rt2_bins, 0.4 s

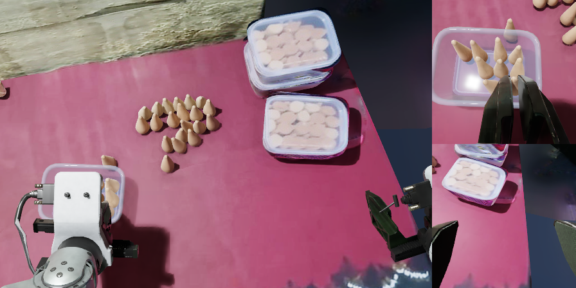R 306 -205 144, 77 23 -60, 29 -96 1, 82. L 301 153 48, 71 0 -71, 0 -100 0, 6. Camera 115 3 746, 37 1 -93, 2 -100 0

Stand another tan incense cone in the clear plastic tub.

0 128 128 128 128 128 128 0 128 128 125 128 128 128 255
